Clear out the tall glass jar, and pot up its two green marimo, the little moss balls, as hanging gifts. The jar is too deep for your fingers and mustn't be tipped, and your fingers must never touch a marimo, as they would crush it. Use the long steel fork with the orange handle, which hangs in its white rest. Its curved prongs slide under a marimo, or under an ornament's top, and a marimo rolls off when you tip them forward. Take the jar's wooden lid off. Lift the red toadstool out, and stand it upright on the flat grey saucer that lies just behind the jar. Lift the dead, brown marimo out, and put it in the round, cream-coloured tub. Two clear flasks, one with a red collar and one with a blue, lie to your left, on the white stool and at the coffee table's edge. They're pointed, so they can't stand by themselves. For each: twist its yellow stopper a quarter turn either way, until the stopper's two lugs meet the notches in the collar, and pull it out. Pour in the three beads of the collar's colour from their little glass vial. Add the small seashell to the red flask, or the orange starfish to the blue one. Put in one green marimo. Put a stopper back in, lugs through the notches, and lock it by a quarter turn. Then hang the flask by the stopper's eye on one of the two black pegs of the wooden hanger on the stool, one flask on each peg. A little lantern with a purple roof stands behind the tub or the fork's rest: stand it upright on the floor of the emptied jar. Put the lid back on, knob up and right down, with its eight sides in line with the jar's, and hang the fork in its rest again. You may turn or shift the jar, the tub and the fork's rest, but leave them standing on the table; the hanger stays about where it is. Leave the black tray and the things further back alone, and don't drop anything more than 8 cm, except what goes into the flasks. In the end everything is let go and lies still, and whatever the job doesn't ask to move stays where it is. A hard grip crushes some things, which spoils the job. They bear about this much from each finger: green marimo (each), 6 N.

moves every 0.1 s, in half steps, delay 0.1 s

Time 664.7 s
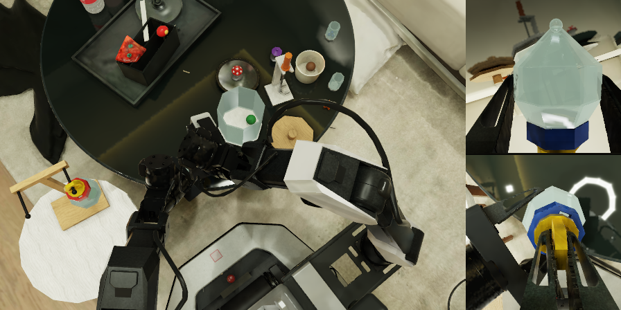C574 R486715313460585534589527537008 L483730315535566567431470566066

R497498500490532503493
R497498500490530503493
R497500498493526502493
R498500499493522502493
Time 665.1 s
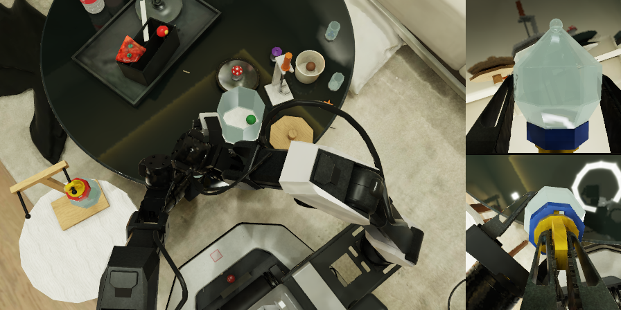C574 R486715313466587535594531513008 L483730315535566567431470566066

R498496499496512502493
R498492499
R501484498
R504476498
